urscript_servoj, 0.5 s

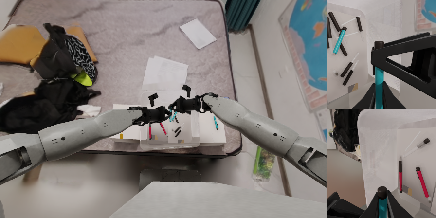R joints -26 -36 65 86 -111 -33 -11, 476 25 318, 12 77 -62, 0 -63 -78, 9. L joints 31 49 -80 -97 115 14 -9, 435 34 321, 27 -72 -64, 0 -67 74, 9. Torso joints -105. Base. Head 0 68. Camera 160 58 1094, 37 1 -93, 2 -100 0
servoj([-0.4548, -0.6318, 1.1346, 1.4985, -1.9414, -0.5736, -0.1869]) # right
rq_move(228) # right
servoj([0.5494, 0.8485, -1.3919, -1.7009, 2.0026, 0.2392, -0.1560]) # left
rq_move(230) # left
set_torso([-0.105])
set_base([0.000, 0.000, 0.0000])
set_head([0.0000, 1.1870])

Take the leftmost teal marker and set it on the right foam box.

servoj([-0.4573, -0.6321, 1.1358, 1.4983, -1.9489, -0.5687, -0.1876]) # right
rq_move(255) # right
servoj([0.5494, 0.8486, -1.3918, -1.7021, 2.0026, 0.2401, -0.1563]) # left
rq_move(171) # left
set_base([0.000, 0.000, 0.0005])
